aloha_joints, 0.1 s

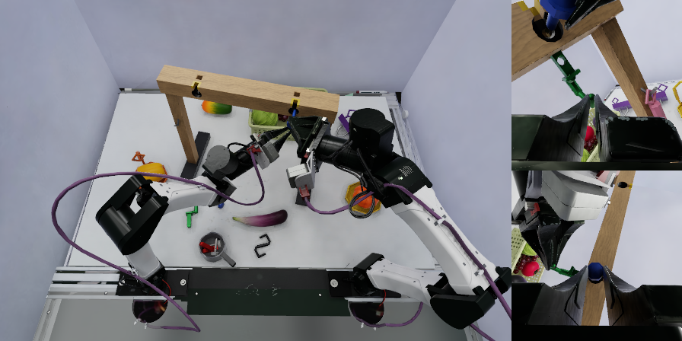R joints 35 62 76 -30 -24 -101, 267 -68 399, 48 84 -26, 6 26 96, 22. L joints -46 97 52 70 18 26, 325 -74 312, 39 -83 40, -65 -55 -52, 9. Camera -172 21 944, 51 -1 -86, 0 -100 1
[-0.795, 1.693, 0.900, 1.228, 0.318, 0.452, 0.10, 0.617, 1.086, 1.324, -0.524, -0.426, -1.760, 0.23]

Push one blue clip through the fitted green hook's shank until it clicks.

[-0.797, 1.696, 0.910, 1.230, 0.318, 0.452, 0.00, 0.617, 1.086, 1.324, -0.524, -0.426, -1.760, 0.00]
